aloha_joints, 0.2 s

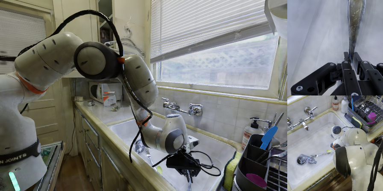R joints -23 57 4 -96 -40 169 -22, 664 -204 50, 23 -18 -96, -59 75 -28, 9. Camera 240 -533 566, 44 88 -18, 90 -44 0
[-0.398, 0.997, 0.068, -1.680, -0.695, 2.943, -0.383, 0.10]

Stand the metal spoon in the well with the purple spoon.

[-0.132, 0.704, -0.199, -1.913, -0.932, 2.911, -0.239, 0.00]
